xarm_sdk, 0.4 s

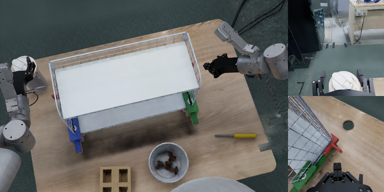R 498 -238 146, 42 54 -73, 63 -75 -19, 0. L 620 343 227, 96 0 -28, 0 -100 0, 69. Camera 110 77 1217, 30 -8 -95, -25 -97 0
right.set_servo_cartesian([498.4, -237.6, 146.3, -165.0, -41.0, 30.4])
right.set_gripper_position(0)
left.set_servo_cartesian([620.0, 343.3, 226.7, -179.6, -73.9, -0.1])
left.set_gripper_position(832)

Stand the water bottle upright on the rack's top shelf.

right.set_servo_cartesian([498.3, -237.7, 146.4, -165.1, -40.9, 30.4])
left.set_servo_cartesian([634.1, 340.8, 183.3, -179.5, -73.5, -0.3])
left.set_gripper_position(801)
